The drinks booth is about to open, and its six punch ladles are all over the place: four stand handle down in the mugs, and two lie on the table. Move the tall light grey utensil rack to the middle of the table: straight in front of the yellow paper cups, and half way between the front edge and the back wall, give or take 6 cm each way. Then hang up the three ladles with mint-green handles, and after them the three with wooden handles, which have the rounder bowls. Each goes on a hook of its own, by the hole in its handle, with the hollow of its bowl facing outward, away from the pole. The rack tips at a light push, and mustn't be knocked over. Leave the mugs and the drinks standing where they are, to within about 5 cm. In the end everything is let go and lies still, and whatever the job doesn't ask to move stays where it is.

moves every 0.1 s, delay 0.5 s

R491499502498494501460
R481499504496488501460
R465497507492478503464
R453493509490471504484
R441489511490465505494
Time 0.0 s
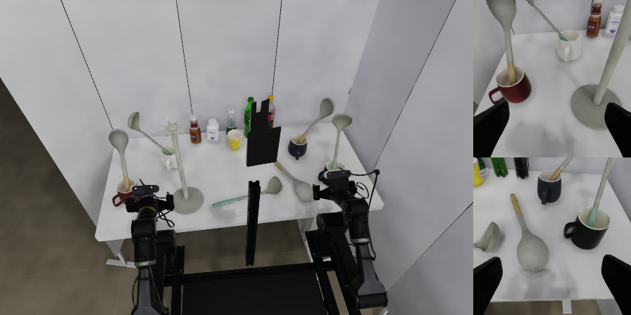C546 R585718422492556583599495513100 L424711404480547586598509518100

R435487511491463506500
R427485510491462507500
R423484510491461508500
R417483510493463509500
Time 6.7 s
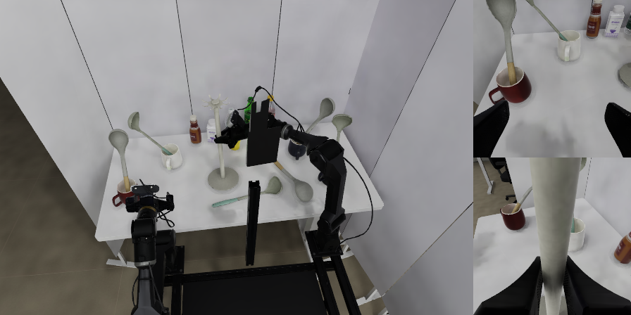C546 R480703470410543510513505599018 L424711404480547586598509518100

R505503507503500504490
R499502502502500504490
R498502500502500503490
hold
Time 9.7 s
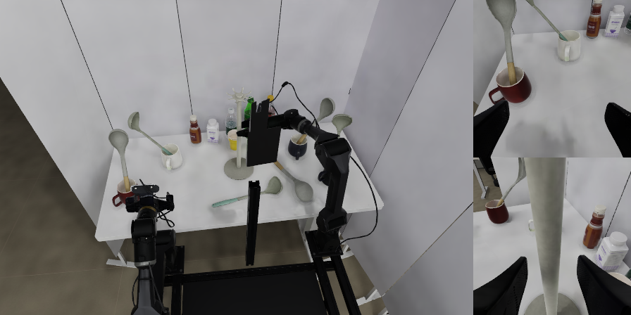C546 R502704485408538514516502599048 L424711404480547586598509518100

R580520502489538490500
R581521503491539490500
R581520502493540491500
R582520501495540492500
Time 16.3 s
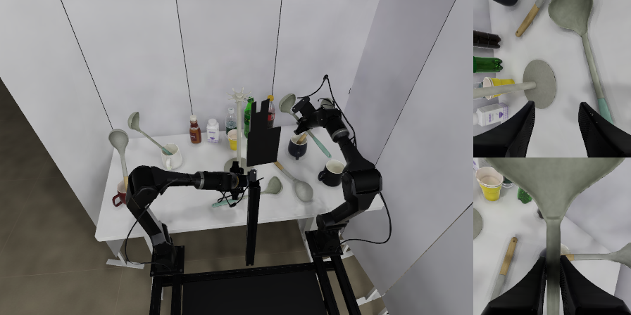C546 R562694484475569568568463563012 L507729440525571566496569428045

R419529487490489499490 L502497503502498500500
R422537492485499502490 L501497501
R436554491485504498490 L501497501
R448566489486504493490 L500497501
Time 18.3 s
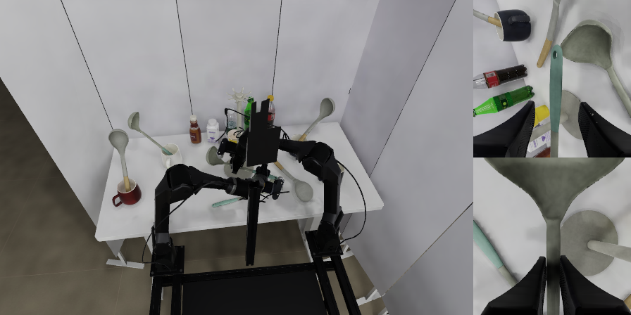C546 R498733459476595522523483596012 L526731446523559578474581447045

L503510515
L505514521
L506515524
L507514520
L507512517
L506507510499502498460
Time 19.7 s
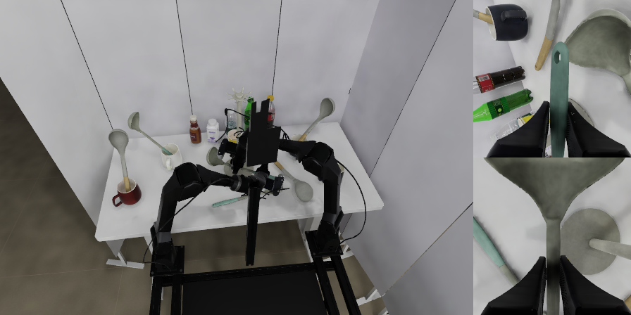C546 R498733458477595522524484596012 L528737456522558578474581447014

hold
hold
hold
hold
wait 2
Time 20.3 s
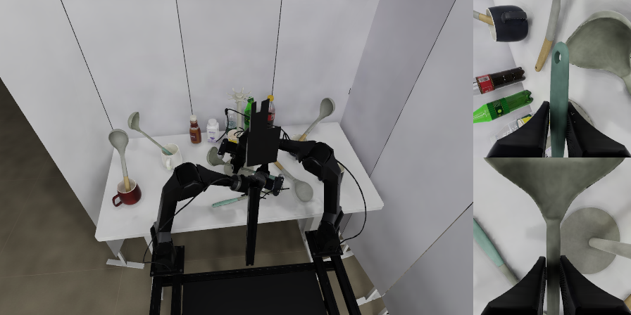C546 R499734459477595522524484596012 L528737456523558578474581447014

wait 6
R499499500501500500532
R499499500501500500532
R499499500500500500524
R502499503500501500505
R502499504
R502500503
R501500503
R501499503
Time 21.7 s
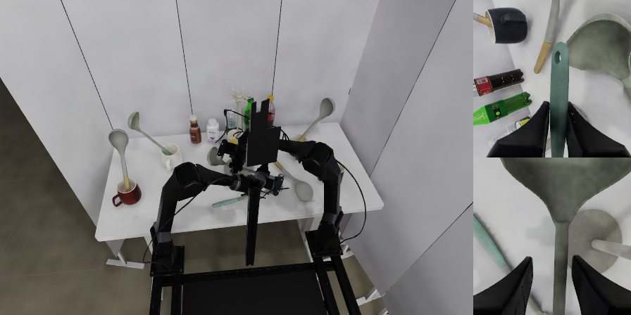C546 R498734457477595521523484596040 L529738456524559577474580446014

R501499502
R503490498
R506481495
R508474492
R509469491
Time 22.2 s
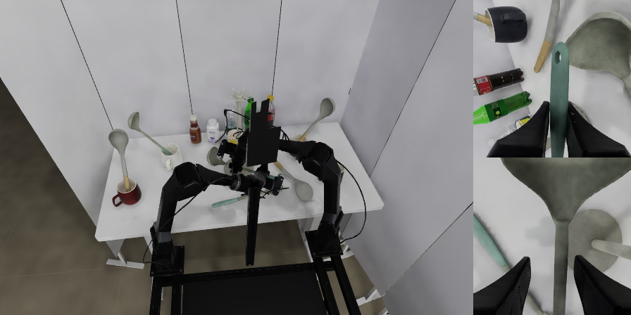C546 R498733458477595521523484596043 L528738456524559577474580447014

R506478493 L492506495500504504490
R504488494 L484512491501509509490
R502495495 L471520482501518515490
R501497496 L463524477501524519490
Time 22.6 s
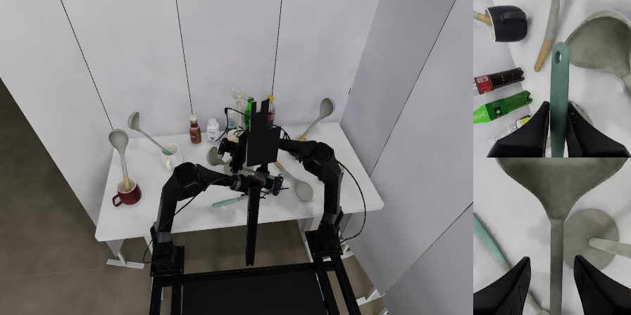C546 R499731458477595521524484596043 L528738456523559577474581447014

R501497496 L450524473501529522490
R500497496 L440522472501532522490
R500497497 L430510480497523511490
R500498498 L424499487493514500490
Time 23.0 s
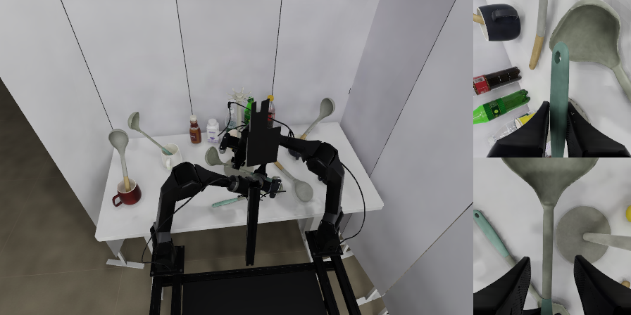C546 R501725457477595522524484596043 L524740454523560576466579448014

L430482502491498485490
L440471512490488475490
L452462520491482469490
L460458524493479466490
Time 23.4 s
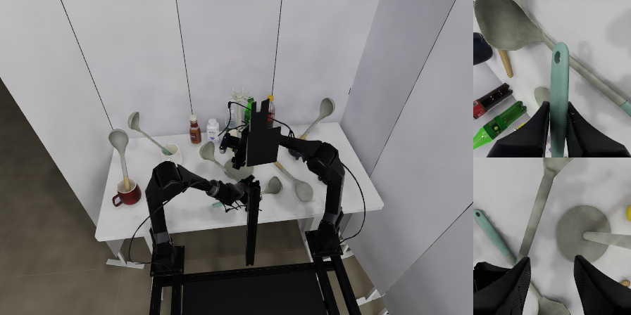C546 R501724456477595522524484596043 L507747444530567568435567463014

L466453526493479465490
L469450529494479463490
R499505492499495499500 L476443533494481461490
R498509485497489498500 L480437536495483461490
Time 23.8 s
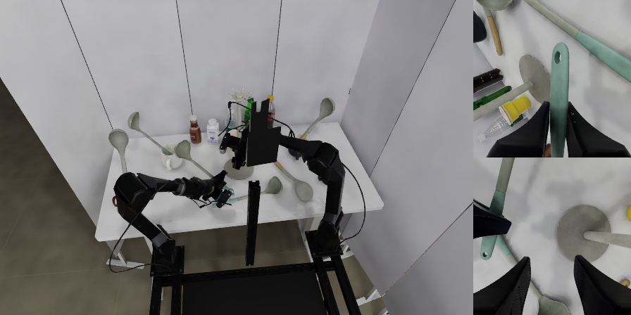C546 R501724456477595522524484596043 L483740446538566564447573456014

R495528473493479496500 L488431539493487458490
R493547464489471494500 L493428540492491457490
R490561459488467494500 L503428538490499458490
R488569458487466495500 L510428537489504458490
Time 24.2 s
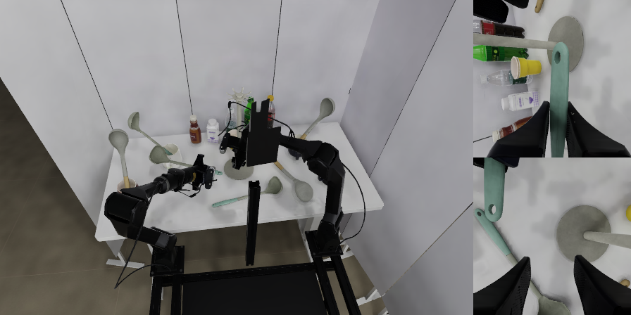C546 R501724456477595522523484596043 L469726455542554573490583444014

R489563467490473497500 L517429533486510459490
R490553476493481498500 L520429531484514460490
R494534487496490499500 L524431527482518462490
R497521494498496499500 L526434524482520465490
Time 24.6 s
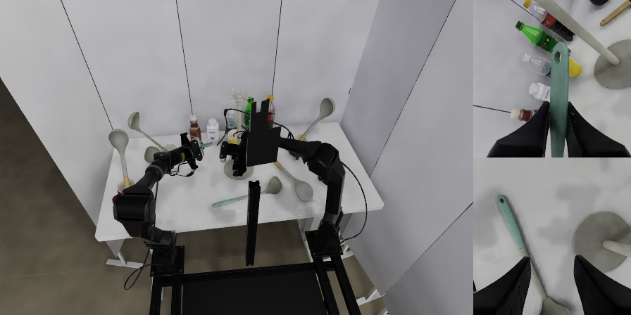C546 R500731448477597510500490600043 L463705468549536579535575444014

R500513498 L528452520484518472490
R502511498 L530466517487515478490
R502511498 L529487513491510486490
R502511498 L529499509495506492490
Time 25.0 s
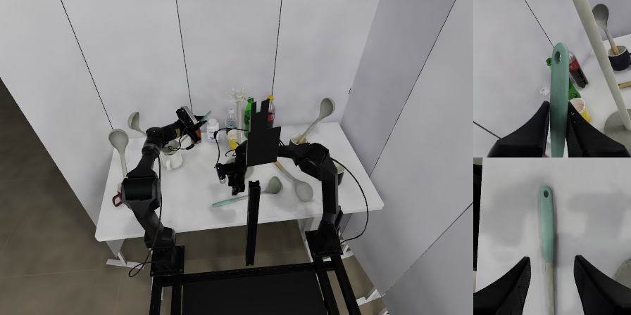C546 R496747438480598493471501596043 L467682481567519572558547433014

R502509499 L519502504497504495490
R501506499 L509500502499502497490
R501502500 L502497502
L500496502
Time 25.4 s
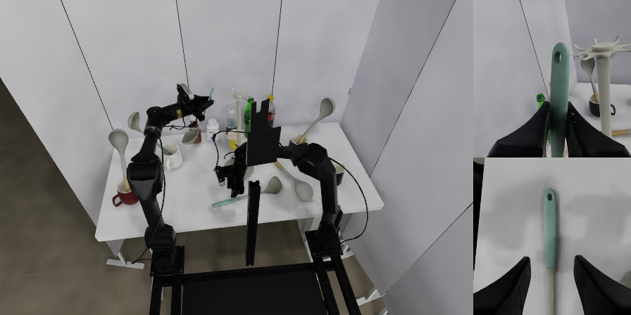C546 R495749438479598492469501595043 L475668490581506558556521420014

L500496502
L501496502
L500497501
L500498501
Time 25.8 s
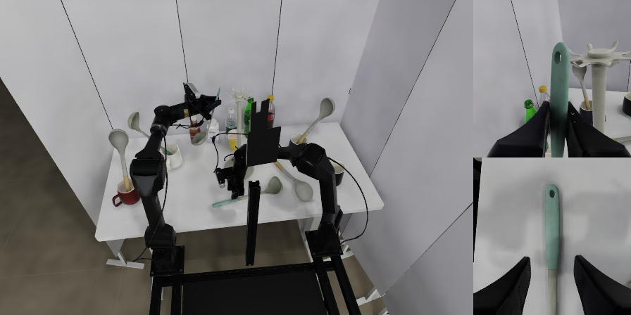C546 R496751437481598492469502595043 L482669491584505554553516417014

hold
hold
hold
hold
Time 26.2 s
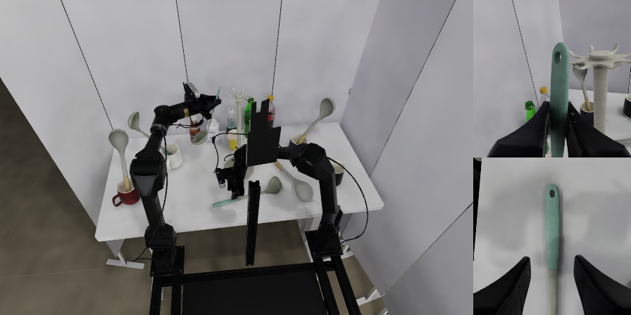C546 R496751437481598491469502595043 L482668491584504555553516417014

R496508499 L504503498
R492517498 L507506497
R491524498 L511508498
R490526497 L512510500
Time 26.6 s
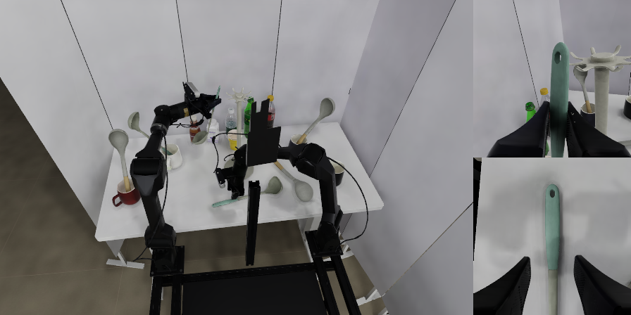C546 R496751437481598491469502595043 L482668492584504555553516417014

R492522498 L508507501
R493518498 L504506502
R496513499 L501505502
R497510499 L500505502
R498508499 L500505501
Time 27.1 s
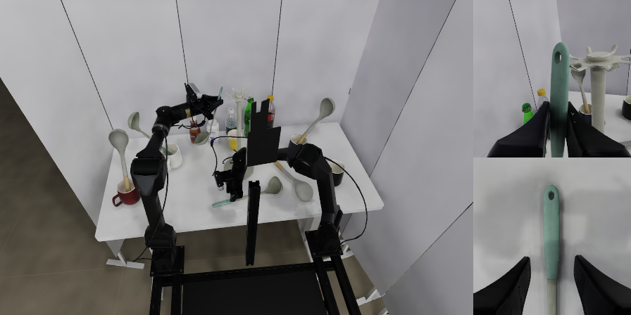C546 R494756437481598491469502595043 L484669491584503553552516416014

R498508499 L500505501
R499507499500500500460 L500505501
R500506498500500500460 L500503501
R502507497500499499471
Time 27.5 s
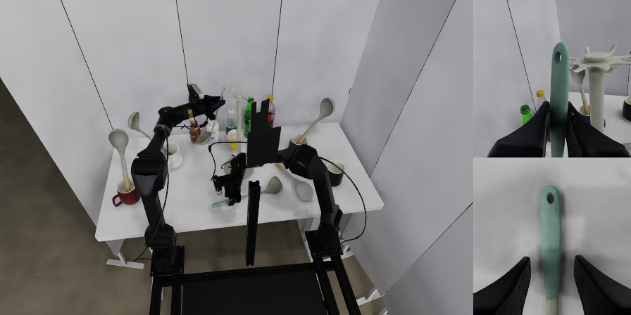C546 R493762436481598491470503595043 L486669491584503554553516416014

R503506496499499498482
R503506496499499498482
R503506496499499498482
R503506496
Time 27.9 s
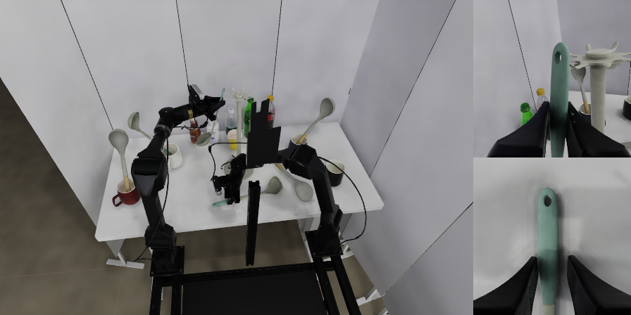C546 R492763437479598492470501595024 L486670491584503554553516417014

R503506496
R503506496
R502506496
R502506496
R502506496
R502506496
R502506496
R502506496
R502506496
R502506496 L501500499
R502506496 L503501499
R502506496 L504502499
R502506496 L504501499
R502506496 L503501499500499500490
R502506496 L503501499
R502506496 L504500498
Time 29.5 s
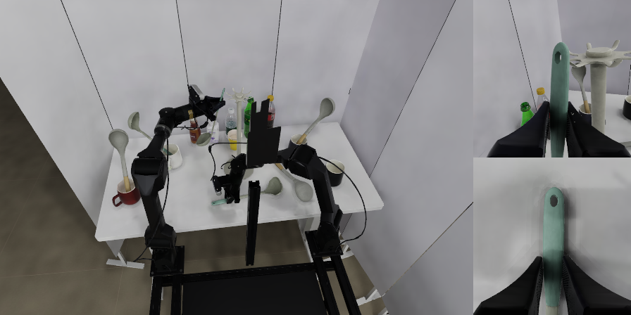C546 R491763437479597493470501595019 L486671491584504554553515417014

R503506496 L504499497
R502506496 L504498497501499499490
R502506496 L505498496501499498490
R502506496 L506498496500499496490
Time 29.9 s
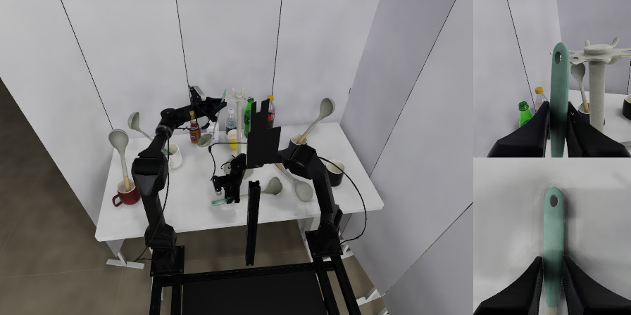C546 R491763437479597493470501595019 L487672491584504554553515417014

R502506496 L507497496500500493490
R502506496 L508497495500500491490
R502506496 L508498495499500490490
R502506496 L507497496499500492490
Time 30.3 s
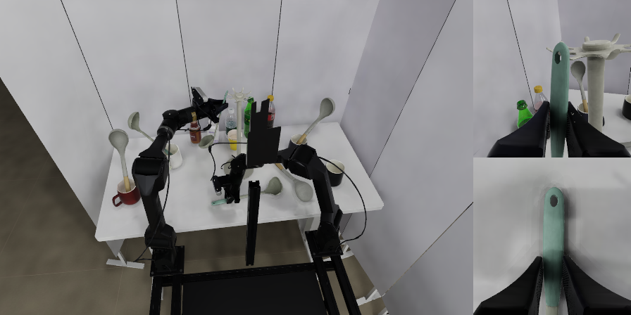C546 R491763437479597493470501595019 L489674491584504555554514417014

R503506496 L505497496500500493490
R502506496 L503497497500500496490
R502506496 L501497498
R502506496 L501497498
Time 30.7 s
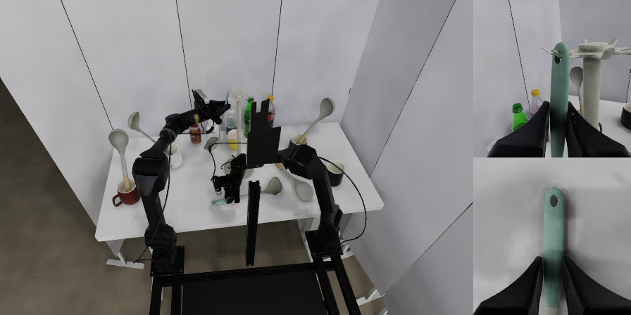C546 R491763437479597493470501595019 L491674491583498555555509417014

R502506496 L501497498
R502506496 L501497498
R502506496 L500497498
R503506496 L500498498
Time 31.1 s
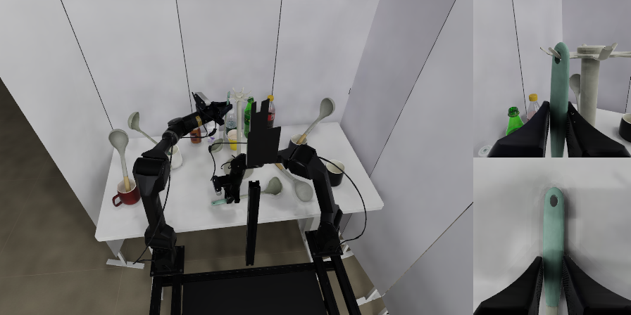C546 R491763437479597493470501595019 L492674491582493556557505418014

R502506496 L500498498
R502506496 L500498498
R502506496 L500498498
R503506496
R502506496
R502506496
R502506496
R502493496 L500500500501500500514
R502480496 L500500500501500500514
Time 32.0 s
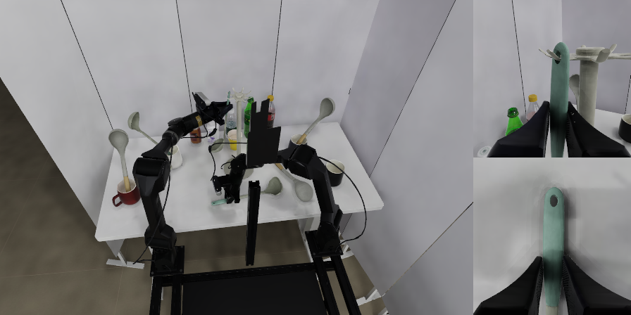C546 R491763437479597493470501595019 L493674490582493556557505418014

R502461497500500499490 L500500500501500500511
R501443500500500501490
R498426508504504515490 L489502494
R498420513507507527490 L479503488
R499422517510511535490 L464507483499499498517
R499426519511513538490 L453510482498496496517
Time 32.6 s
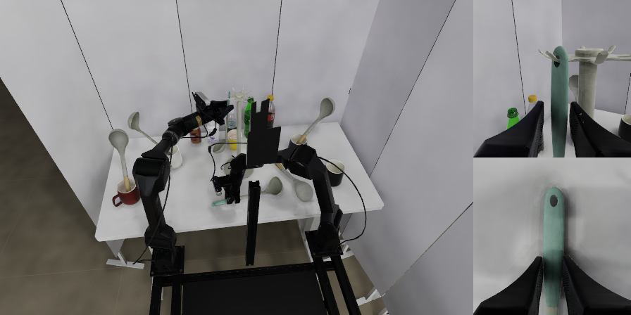C546 R492762436481598491469503595019 L493674490582493556557505418026

R501428520513515538490 L444521492495488488509
R503429521514517537490 L439529502492480482500
R506428522515520536490 L437534511491474479500
R509427523515521536490 L436535514491471478500
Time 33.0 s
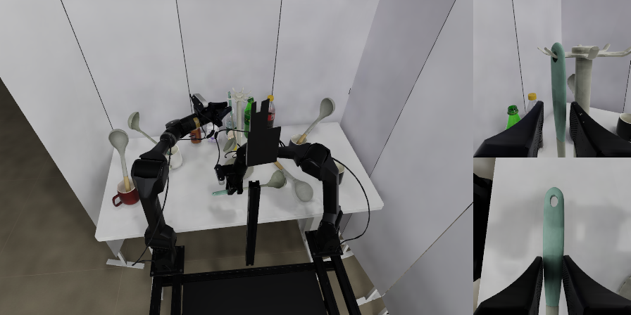C546 R493743436467594493472497596019 L489674487582493556557504418031

R514426524515524535490 L436535514492469480500
R518425524514525534490 L436535512492468481500
R523424523512528533490 L435537510491466484500
R527423521511528532490 L434540509490466485500
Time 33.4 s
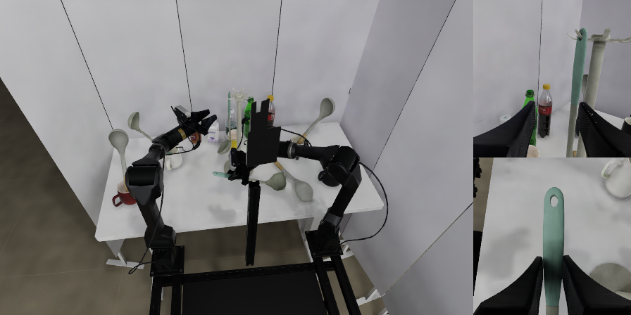C546 R493724441434575510492480598019 L472682484572487569568490427043

R532423520508530531490 L433544507489465486500
R537424519506531529490 L434548506488465487500
R542428518501532527490 L435550504488465489500
R545430518499532526490 L436550502487465490500
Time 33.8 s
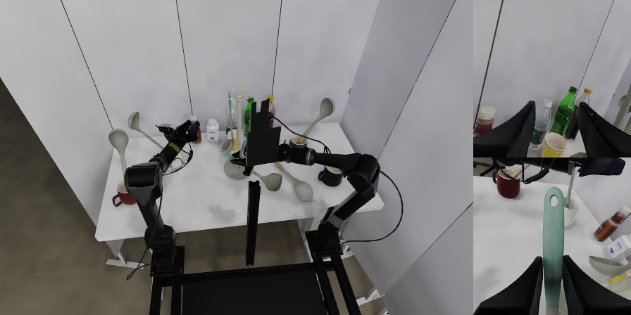C546 R496706447418545537526471592019 L452695486540483590583466457043

R537440519498526522490 L440547502488467491500
R529452519498521518490 L444544502489470492500
R514471519499512512490 L457534508492478494500
R502485521500506508490 L468523514494485496500
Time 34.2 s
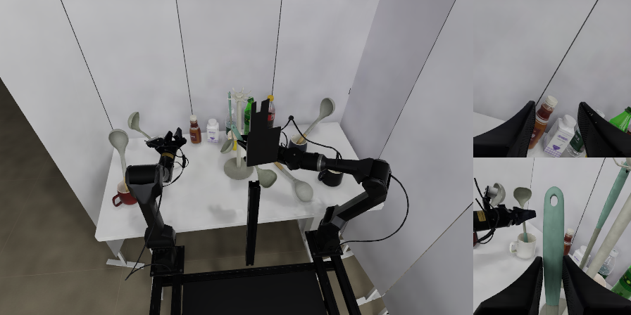C546 R504686453425517564561480577019 L430709487499491600586449496043

R497492514501502505490 L482512513497492499500
R497489507502500504490 L491507509498496500500
R498485502503499504490 L495504505
R500484501503499503490 L497502504
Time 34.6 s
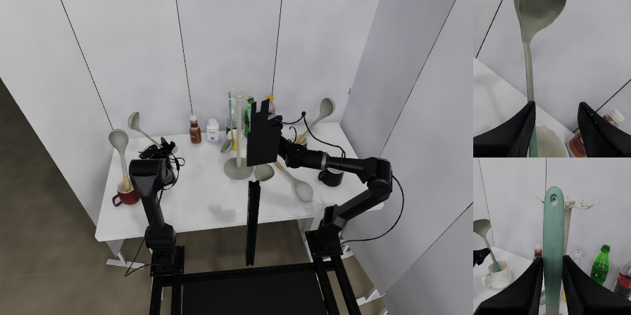C546 R513672460443507582582496557019 L411723485463506593574442533043

R500484500503499503490 L498503503
R500484500503499503490 L499503503
R500487500502499503490 L499502503
R500491500 L499501502
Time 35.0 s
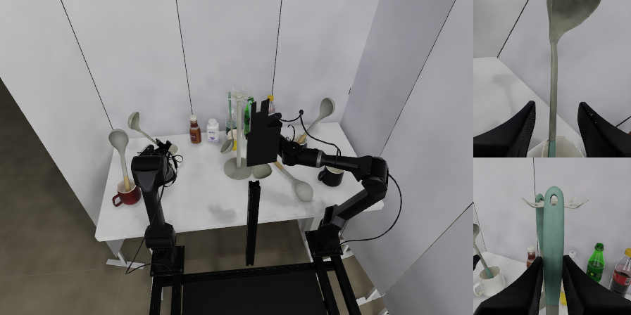C546 R513673464447508585585499553019 L405727488455510589569440541043

R501495500
R501497500
hold
hold
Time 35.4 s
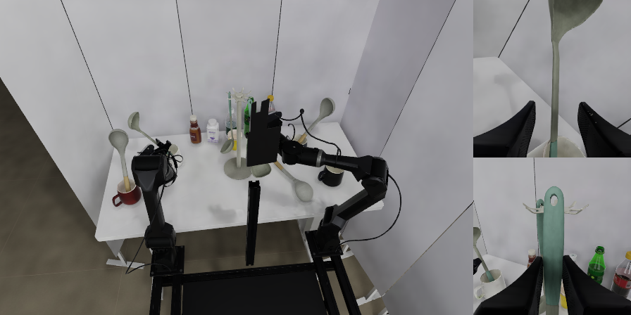C546 R513671464447506584585500553019 L405728488454510588569441542043

hold
hold
R499503502 L495498508501501500500
R498506504 L490497515502502501500
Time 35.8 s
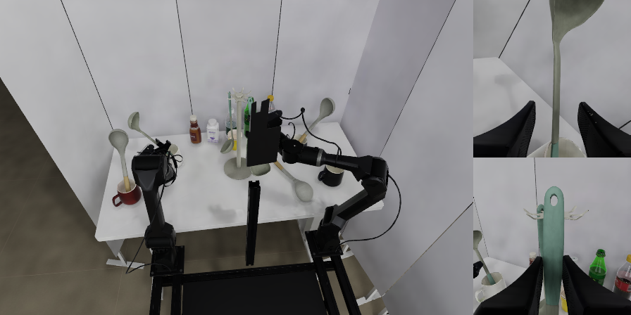C546 R513670464446505584584500554019 L404728488454510588569441542043

R497510506 L487497522503502500500
R495514508 L488498524503502499500
R492518510 L491499522
R491519511499500497490 L493500518
R493517507499500497490 L496501511500500499460
R495514504499500497490 L498501505500500499460
R497512502499500497490 L500500502500500500471
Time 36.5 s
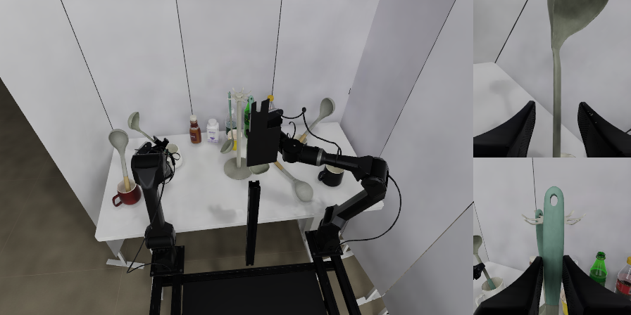C546 R513668465446502584584502554019 L401727493455508589570442541043

R497512502498500497490 L500500501500500500492
R497512502498500497490 L500500500500500500492
R497512501498500497490 L500500500500500500492
R498510501
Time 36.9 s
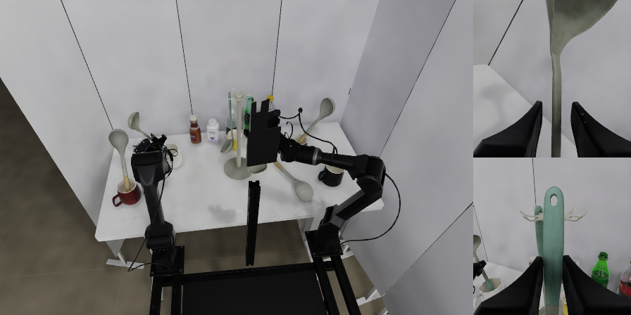C546 R511670468446502584584502554019 L398727499456507589570441539019

R499507501
R500504500
hold
hold
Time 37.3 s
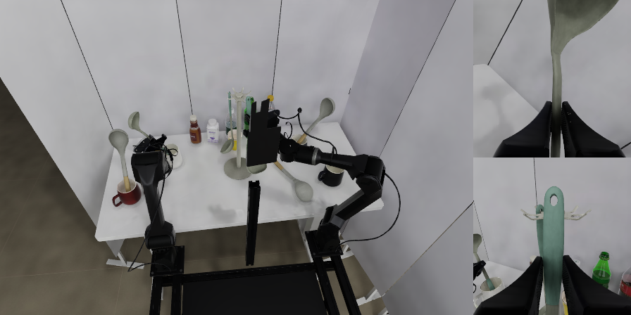C546 R510671468446502584584502554019 L398727499456507589570440539009

hold
hold
hold
R499501502
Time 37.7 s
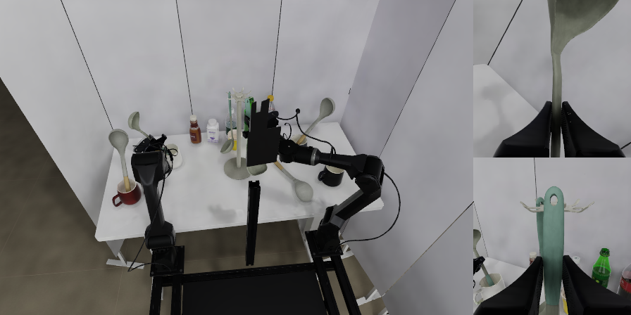C546 R510673468446504584584501554019 L398727499456507589570440539009

R498502505
R498504507
R497503508
R496502508502500500490
R495502508
R495501507504500502490
R496501507506500503490
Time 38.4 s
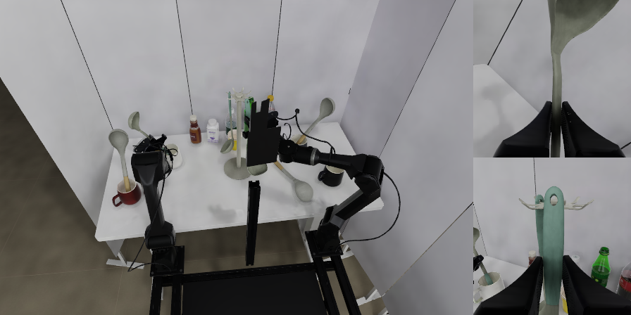C546 R510674469446505584584501554019 L398727499456507589570440539009

R497501508509500505490
R497501510511501505490
R497500509510501505490
R498498508509500505490
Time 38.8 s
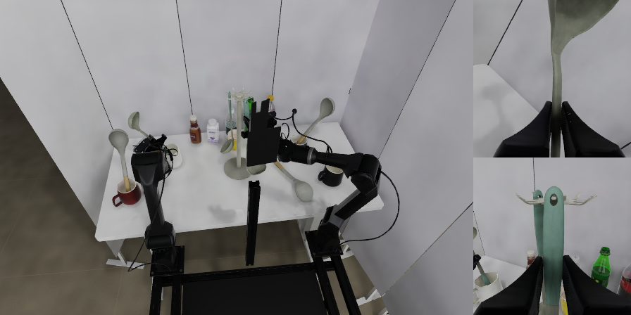C546 R509676471446505584584500554019 L398727499456507589570440539009

R499498505506500503490
R500498503504500502490
R501498501
R501498501
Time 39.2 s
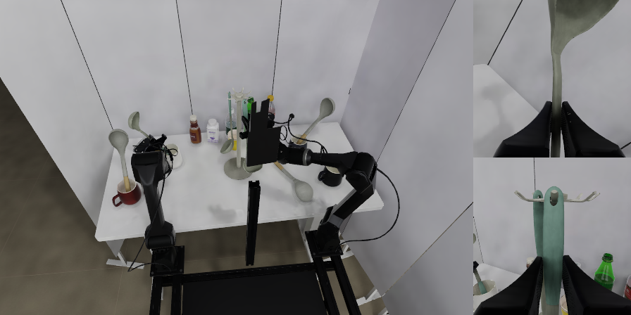C546 R507677474446496584584499554019 L398727499456507589570440539009

R501498501
R501498501
R501498501
R501498500
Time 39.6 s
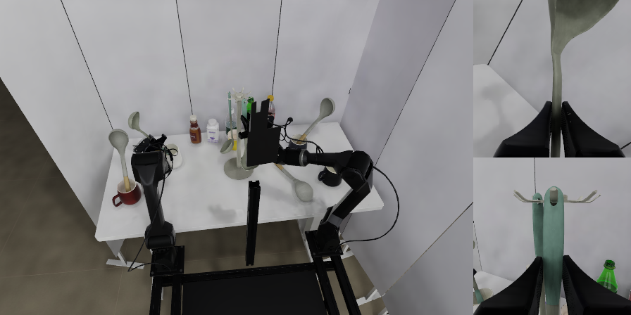C546 R506678475446490583584499554019 L398727499456507589570440539009

R501498500
R501498500
hold
hold
